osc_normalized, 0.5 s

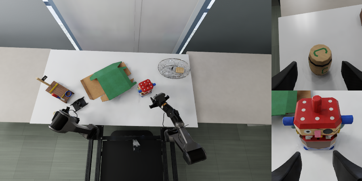R 268 -164 173, 64 41 -65, 52 -85 -2, 45. L 120 602 62, 25 83 -50, 96 -29 0, 66. Camera 0 0 1108, 32 -2 -95, 3 -100 3

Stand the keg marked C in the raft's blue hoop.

[0.000, 0.000, 0.000, 0.000, 0.000, 0.000, 0.11, 0.031, 0.100, -0.062, 0.000, 0.000, 0.000, -0.32]
